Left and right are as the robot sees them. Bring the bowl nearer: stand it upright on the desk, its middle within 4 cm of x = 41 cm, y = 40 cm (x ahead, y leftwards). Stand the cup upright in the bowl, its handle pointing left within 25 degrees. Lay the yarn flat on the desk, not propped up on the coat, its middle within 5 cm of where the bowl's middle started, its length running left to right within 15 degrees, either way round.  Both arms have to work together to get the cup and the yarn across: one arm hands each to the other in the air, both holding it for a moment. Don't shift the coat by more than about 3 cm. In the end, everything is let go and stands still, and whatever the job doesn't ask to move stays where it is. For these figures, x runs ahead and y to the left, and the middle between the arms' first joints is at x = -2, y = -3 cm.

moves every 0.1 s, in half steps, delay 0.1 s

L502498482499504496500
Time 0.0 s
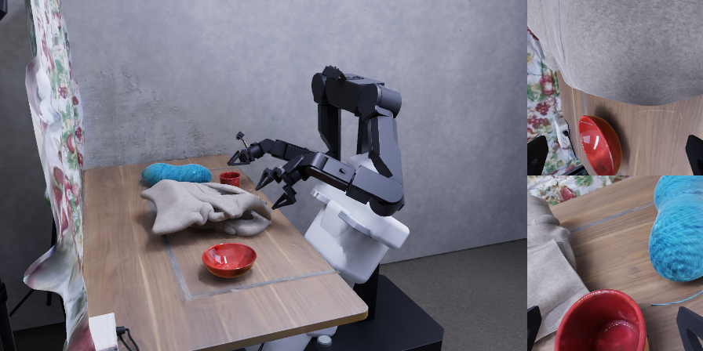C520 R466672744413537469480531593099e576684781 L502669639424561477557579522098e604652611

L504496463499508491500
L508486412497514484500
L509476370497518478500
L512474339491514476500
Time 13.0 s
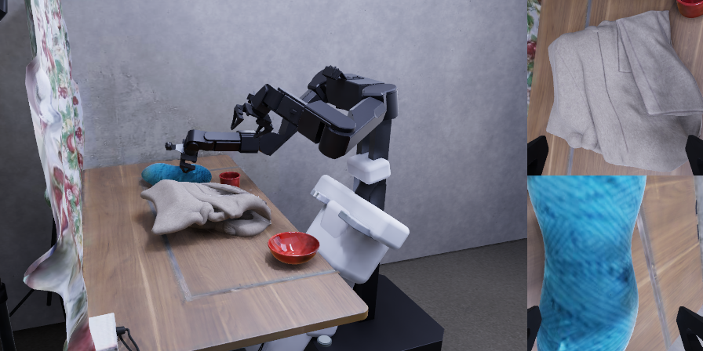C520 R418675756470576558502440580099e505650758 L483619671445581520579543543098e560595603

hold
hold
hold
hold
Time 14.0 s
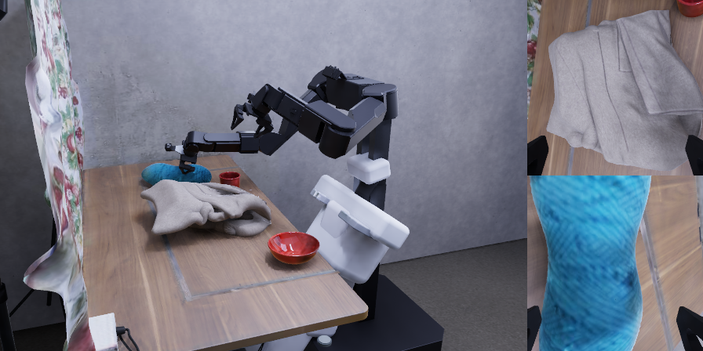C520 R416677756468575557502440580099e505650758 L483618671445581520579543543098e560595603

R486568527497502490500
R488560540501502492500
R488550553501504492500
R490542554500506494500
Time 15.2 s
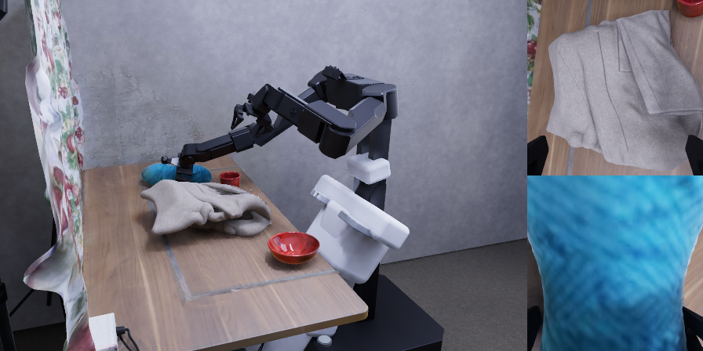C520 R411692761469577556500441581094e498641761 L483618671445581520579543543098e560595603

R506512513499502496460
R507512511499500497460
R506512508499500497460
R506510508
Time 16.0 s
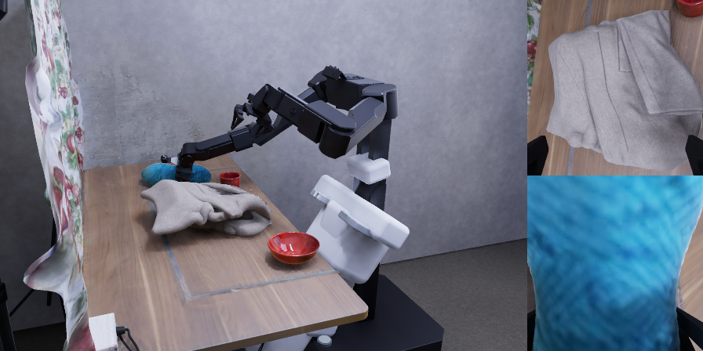C520 R411692762470578555500442581089e498641762 L483618671445581520579543543098e560595603

R505508504
R505510504
R505508504
R505508504
R505508504
R508486501
R510466497
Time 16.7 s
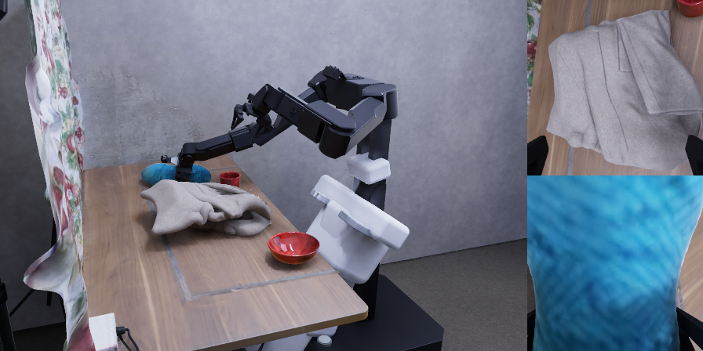C520 R411691763471578555500442582089e498642762 L483618671445581520579543543098e560595603

R508418488
R505372474503496510490
R500344468510484527490
R504336453512472538490
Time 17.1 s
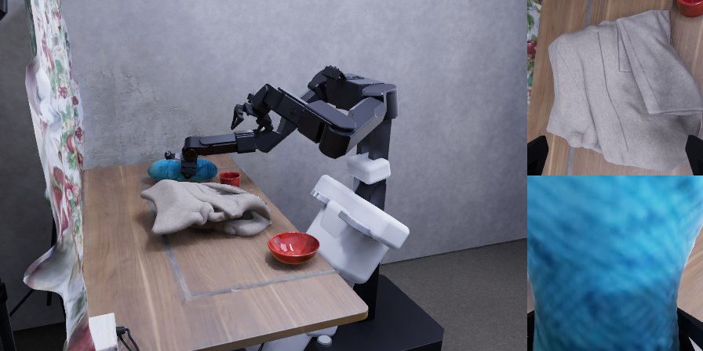C520 R417684765477579557495441580088e504650764 L483618671445581520579543543098e560595603

R525350447516460546490
R545372450520454547490e578574489
R558378457523452548490e580572496
R562372450517452548490
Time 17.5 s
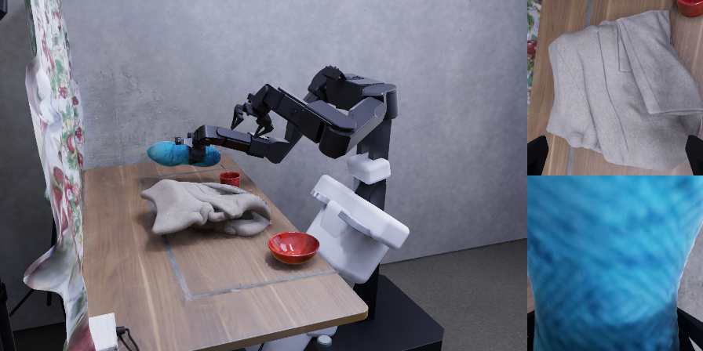C520 R423666761449564557488429569088e515662766 L483618671445581520579543543098e560595603

R560364449519452549490
R559368453519452549490
R554382462520456547490e535524544
R554394453520456545490e529518544
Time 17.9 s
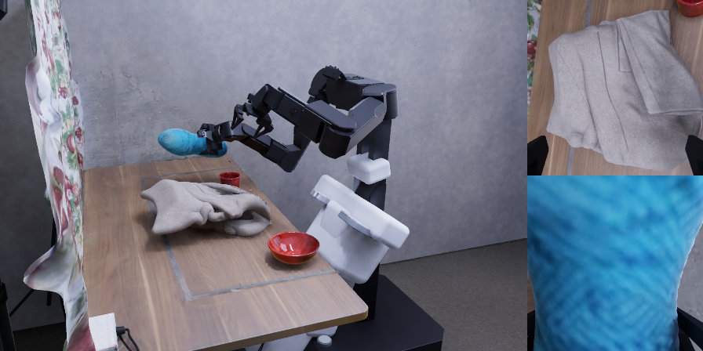C520 R434650752419541541484416553088e527671773 L483618671445581520579543543098e560595603

R558412431519456543490
R557416422523454542490
R552428417522454541490
R552434406522454541490
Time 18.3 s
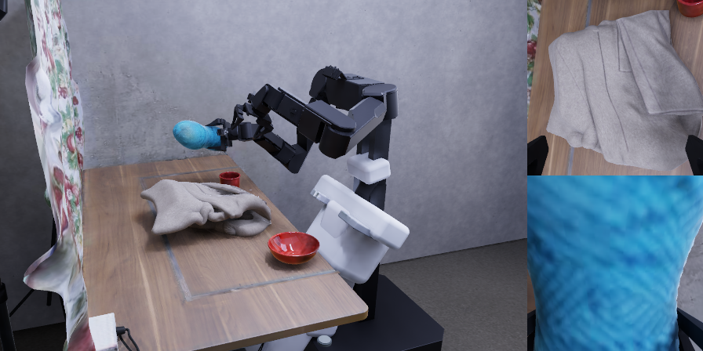C520 R443640740403515517491407535088e532674783 L483618671445581520579543543098e560595603

R553450391523454538490
R551458384521452537490
R550462380520452539490
R547468383523454538490
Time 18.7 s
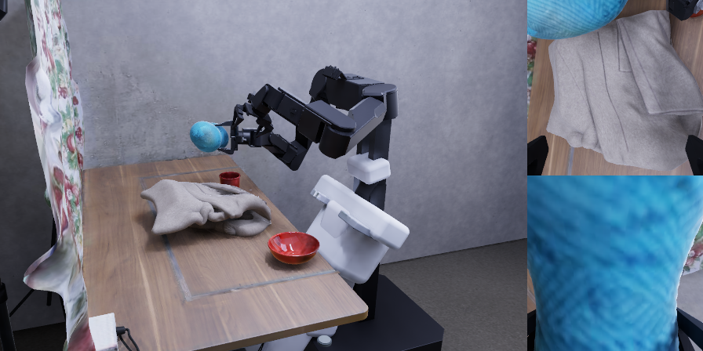C520 R452635720402492485505402519088e530672791 L483618671445581520579543543098e560595603

R542476379524456534490
R540464380523456538490
R540458380520454539490
R540464387521456537490
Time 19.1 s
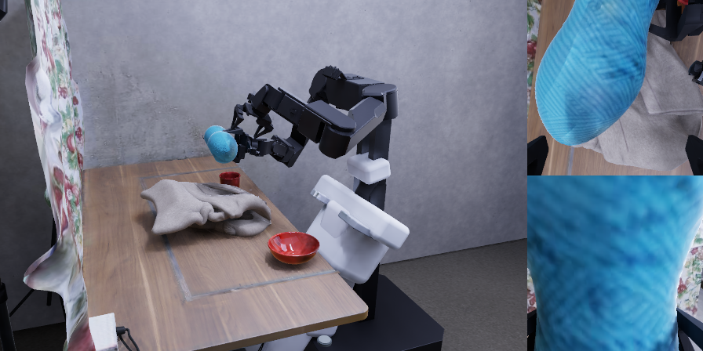C520 R461635697415477452522403507088e524667792 L483618671445581520579543543098e560595603

R528470414517468529490
R520468437509478522490
R512466466503490516490
R506466483500496511490
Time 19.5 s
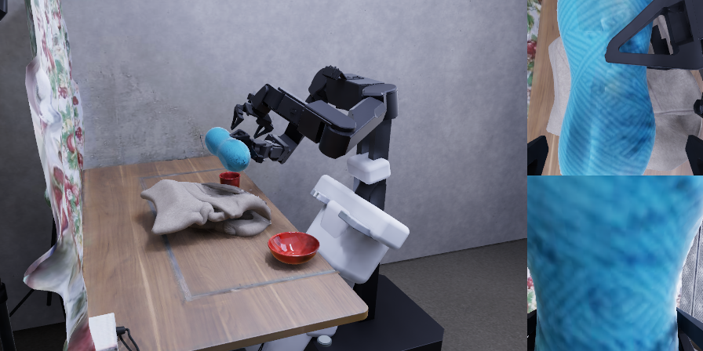C520 R466635683430474433534406502088e517663789 L483618671445581520579543543098e560595603

R508464488497496509490
R508462488495496509490
R508462488497496509490
R508464488497496509490
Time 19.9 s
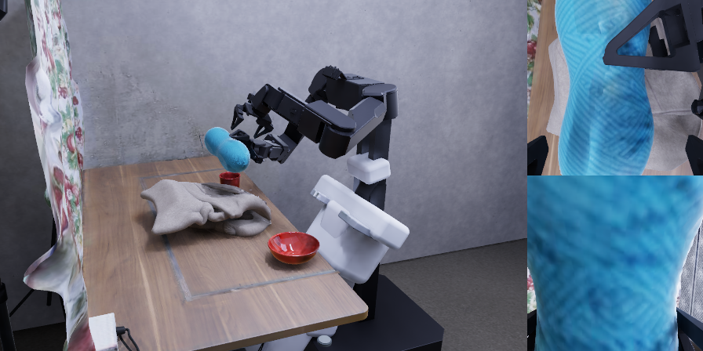C520 R466635682431473433535406501088e516662789 L483618671445581520579543543098e560595603

R507470492497498508490
R506482494
R508488494
R508488496
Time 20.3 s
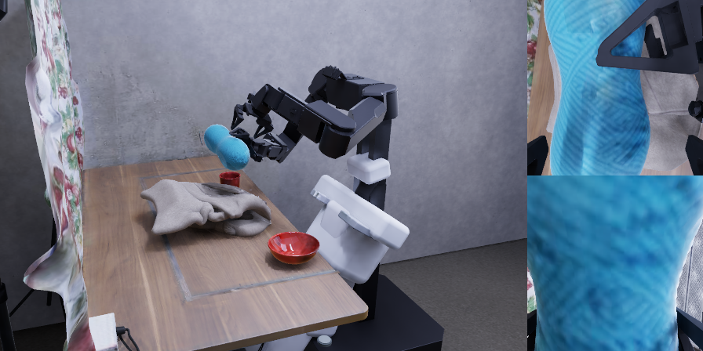C520 R466632682432471433538407501088e515661788 L483618671445581520579543543098e560595603

R504490499
R503496499
hold
hold
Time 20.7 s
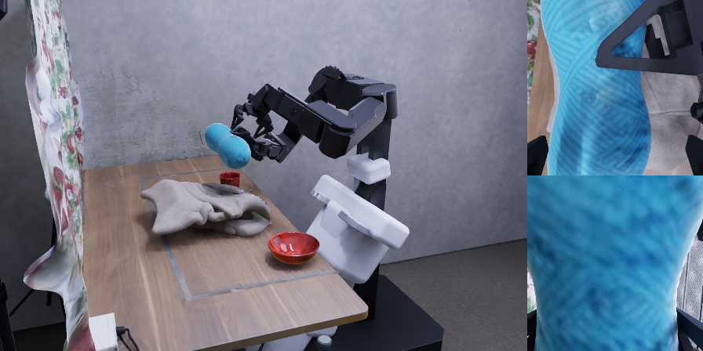C520 R466631681432470433538408502088e515661788 L483618671445581520579543543098e560595603

hold
L480500504503494503500
L459502507506490506500
L446534515504494506500
L441566524e458524530
L453584520501498492500e462528529
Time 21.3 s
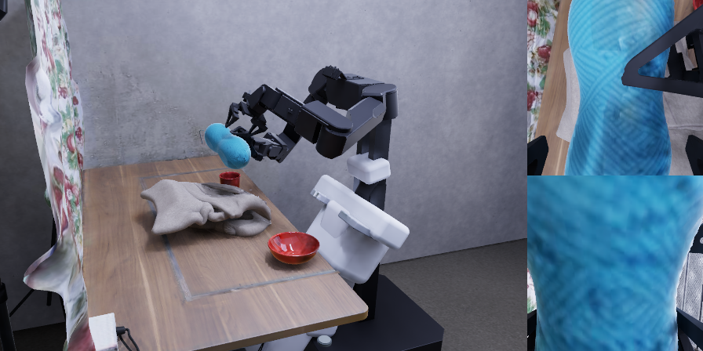C520 R466631681432470433538408502088e515661788 L476619673439577521575547546098e557596605

L461572510498496493500
L470546508
L478538507
L488528504
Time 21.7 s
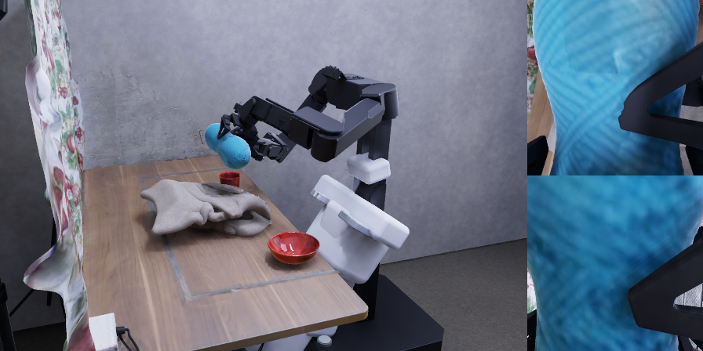C520 R466631681432470433538408502088e515661788 L470629675440578520575546547098e552599608

L492520504
L496514501
L496514501
L497514503
L495514502
L497512503501500498460
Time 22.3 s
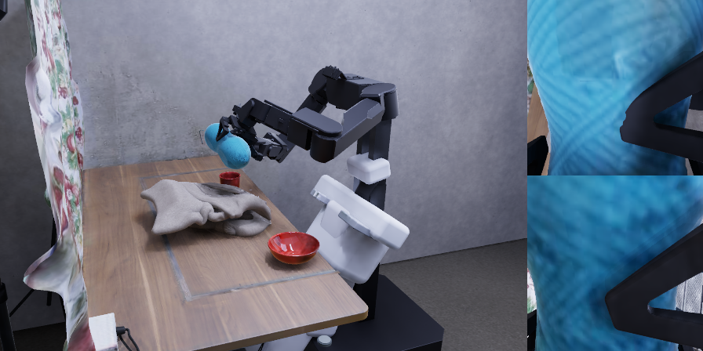C520 R466631681432470433538408502088e515661788 L469630675441578520575545548099e551600609

L497508501501500498460
L499506502501500498460
L499504502501500498460
L499504502501500498460
